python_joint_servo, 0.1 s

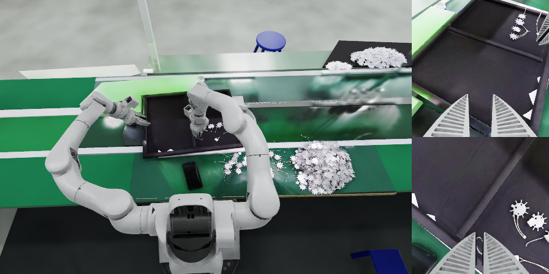R joints 41 1 -135 -57 127 -65 7, 553 -23 88, 5 3 -100, 69 -72 1, 10. L joints -15 67 85 -86 -43 40 -58, 620 270 160, 27 -46 -84, -85 -52 1, 38. Camera -185 -37 1273, 52 -2 -85, -4 -100 0
right.servo_j([0.714, 0.022, -2.351, -0.994, 2.225, -1.138, 0.116])
right.gripper.move(0.010)
left.servo_j([-0.268, 1.176, 1.491, -1.498, -0.749, 0.702, -1.011])
left.gripper.move(0.038)

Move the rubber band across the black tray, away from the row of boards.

right.servo_j([0.693, 0.054, -2.333, -0.954, 2.256, -1.106, 0.087])
right.gripper.move(0.005)
left.gripper.move(0.039)
